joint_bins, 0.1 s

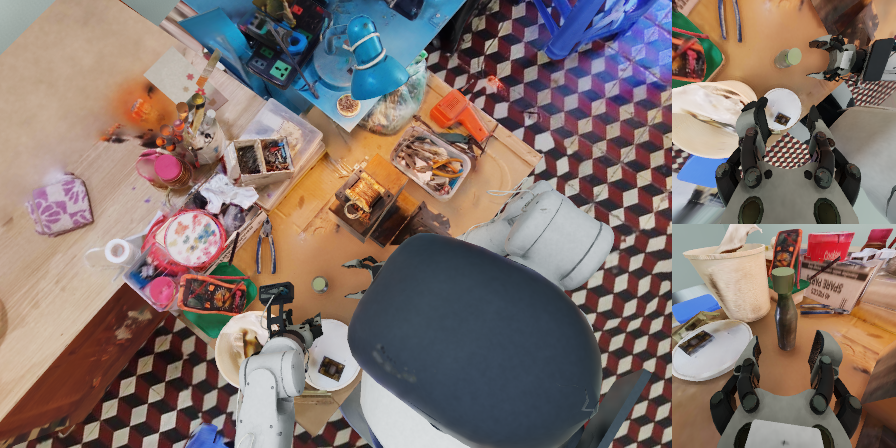R joints -85 -60 18 -65 -60 14 -50, 229 -33 98, 73 68 -9, 68 -73 -2, 71. L joints 67 -40 -40 -129 33 14 -69, 246 96 260, 8 -40 -91, -68 -69 24, 51. Camera 206 38 1420, 10 -13 -99, -80 -60 0

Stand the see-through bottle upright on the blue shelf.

130 125 128 134 127 126 124 153 128 128 128 128 128 128 128 107
